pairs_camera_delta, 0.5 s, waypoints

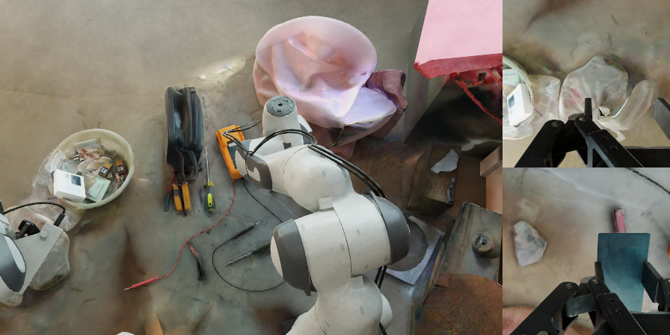R 81 -2 1327, 3 42 91, -96 -25 15, 42. L -504 206 972, -9 35 93, -42 83 -36, 63. Camera 1315, 0 -40 -92

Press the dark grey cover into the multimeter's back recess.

R: position x=-109 y=-62 z=-2 rotation rx=-2.7 ry=-13.8 rz=-27.3 grip=-10 | L: position x=+0 y=+0 z=+0 grip=-1
